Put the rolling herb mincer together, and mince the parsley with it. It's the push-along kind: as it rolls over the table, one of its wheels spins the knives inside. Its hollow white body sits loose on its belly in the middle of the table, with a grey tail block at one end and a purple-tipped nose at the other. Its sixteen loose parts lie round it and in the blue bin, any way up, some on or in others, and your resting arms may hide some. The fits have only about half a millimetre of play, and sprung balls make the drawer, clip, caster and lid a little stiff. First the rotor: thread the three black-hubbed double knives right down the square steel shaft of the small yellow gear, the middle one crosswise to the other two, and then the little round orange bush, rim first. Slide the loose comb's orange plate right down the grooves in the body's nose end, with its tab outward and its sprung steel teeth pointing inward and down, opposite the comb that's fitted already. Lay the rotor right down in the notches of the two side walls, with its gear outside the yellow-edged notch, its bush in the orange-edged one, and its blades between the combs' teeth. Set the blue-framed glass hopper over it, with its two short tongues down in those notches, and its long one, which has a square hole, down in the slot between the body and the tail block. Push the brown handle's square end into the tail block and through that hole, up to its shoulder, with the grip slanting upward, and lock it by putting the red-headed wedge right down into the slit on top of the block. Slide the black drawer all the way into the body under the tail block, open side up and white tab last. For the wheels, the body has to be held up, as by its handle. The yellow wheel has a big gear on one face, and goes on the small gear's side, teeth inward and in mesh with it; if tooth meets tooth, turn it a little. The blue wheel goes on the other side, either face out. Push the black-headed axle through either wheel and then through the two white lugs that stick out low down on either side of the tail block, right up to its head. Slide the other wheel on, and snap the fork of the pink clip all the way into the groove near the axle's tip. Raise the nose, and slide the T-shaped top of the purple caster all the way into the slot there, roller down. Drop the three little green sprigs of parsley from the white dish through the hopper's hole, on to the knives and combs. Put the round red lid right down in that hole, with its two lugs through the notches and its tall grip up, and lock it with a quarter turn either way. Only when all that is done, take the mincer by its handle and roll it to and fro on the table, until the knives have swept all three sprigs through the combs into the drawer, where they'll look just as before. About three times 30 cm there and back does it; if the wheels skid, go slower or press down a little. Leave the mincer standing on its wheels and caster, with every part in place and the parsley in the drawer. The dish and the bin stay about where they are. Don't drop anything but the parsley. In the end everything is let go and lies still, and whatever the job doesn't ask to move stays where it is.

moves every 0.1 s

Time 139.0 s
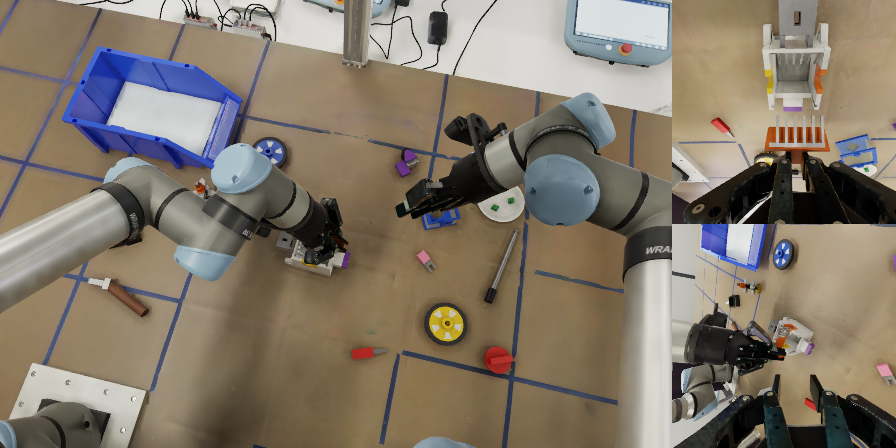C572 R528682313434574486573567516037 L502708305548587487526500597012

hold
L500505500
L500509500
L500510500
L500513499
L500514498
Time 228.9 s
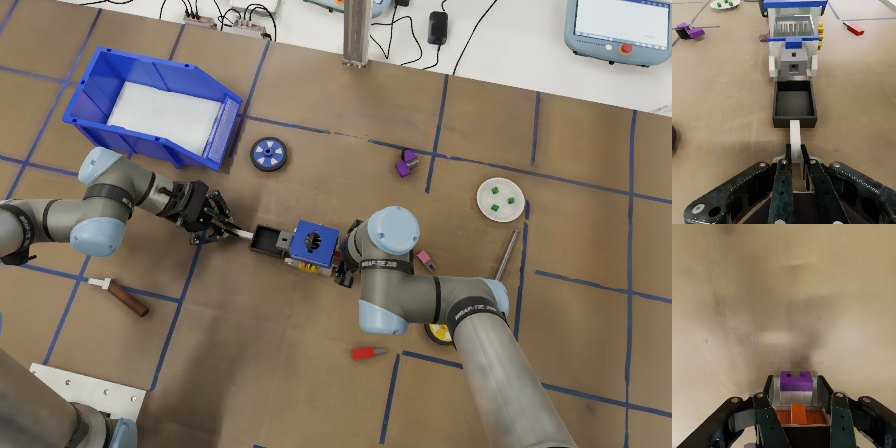C572 R501736304475597508473501404054 L443737321567572482473500404012

R500502500499500500460
R500501500500500500460
hold
R500500501500500500470
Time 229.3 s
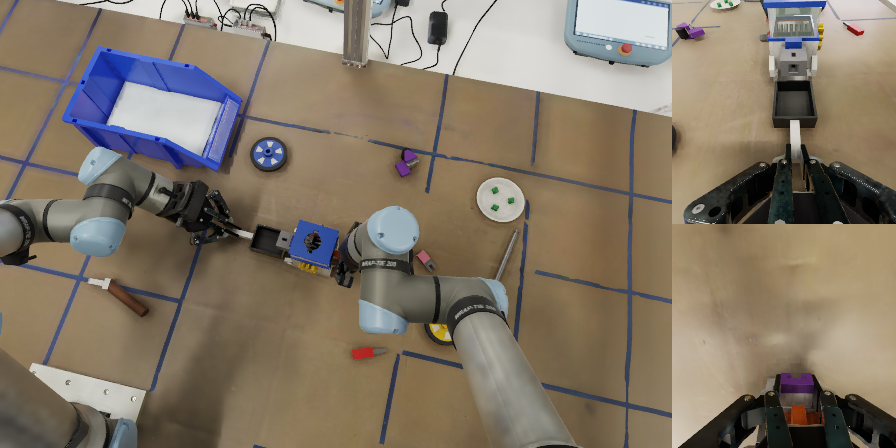C572 R501736304475597507473500404035 L443737321567572482473500404012

R500499501500500500474
R500500501500500500474
R500499501500500500474
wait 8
L502500502500501499490
L503501503500502498490
L504501503500502498490
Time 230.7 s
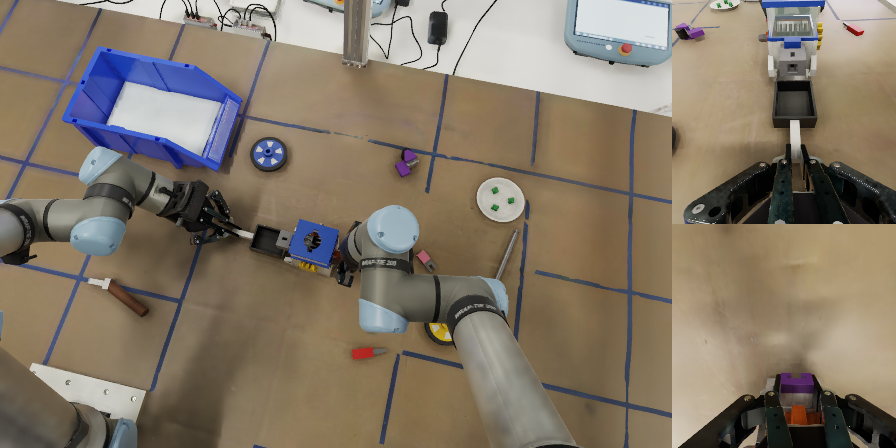C572 R501736304475597507473500404035 L443737321567572481473500404012

L504501502
L504502501
L504502500
L504502500
